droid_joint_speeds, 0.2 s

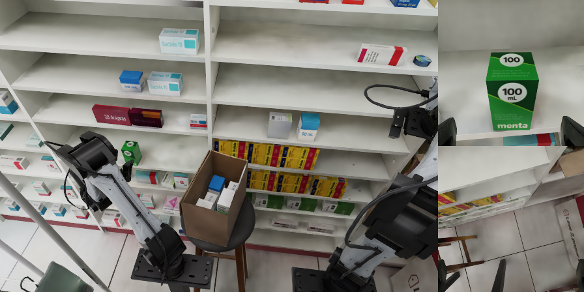R joints -32 80 101 -84 -8 -16, 259 -347 406, 45 -11 -89, -25 -97 -1, 98. L joints 57 139 52 61 58 22, 360 496 80, 97 -8 -23, -7 -100 1, 79. Camera -265 55 886, 68 8 -73, 12 -99 0

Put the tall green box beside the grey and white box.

[0.00, 0.00, 0.00, 0.00, 0.00, 0.00, 0.00, -0.18, 0.17, 0.28, -0.01, -0.15, -0.12, 0.23]
